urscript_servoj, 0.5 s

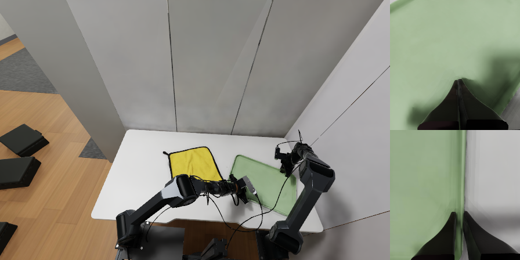R joints -26 129 -90 0 56 -95, 385 -482 17, -3 2 -100, 94 -34 -3, 10. L joints -65 142 -91 7 -4 -6, 256 -235 14, 30 -67 -68, -91 -42 0, 0. Camera -113 55 908, 66 1 -75, 6 -100 3
servoj([-0.4592, 2.2430, -1.5722, -0.0045, 0.9780, -1.6550]) # right
rq_move(230) # right
servoj([-1.1289, 2.4818, -1.5826, 0.1138, -0.0668, -0.1001]) # left
rq_move(255) # left

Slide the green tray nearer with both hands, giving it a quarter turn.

servoj([-0.4236, 2.2056, -1.5181, -0.0155, 0.9598, -1.8173]) # right
rq_move(255) # right
servoj([-1.2146, 2.4506, -1.5240, 0.1139, -0.0773, -0.1201]) # left
